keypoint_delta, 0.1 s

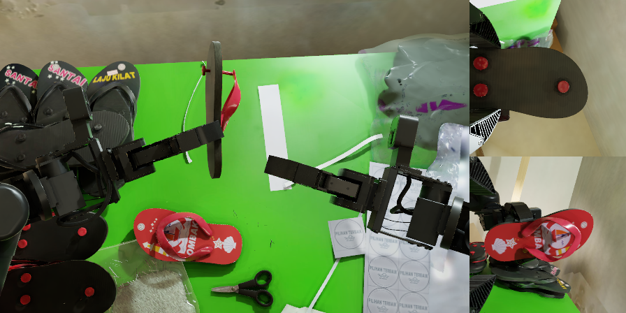R 47 628 190, -95 5 32, 13 96 24, 96. L -33 634 248, 92 8 39, 22 -92 -32, 75. Camera 848, 0 95 31, 100 0 0

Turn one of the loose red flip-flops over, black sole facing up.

R499508496493514480500497500 L494503514506534479507489482
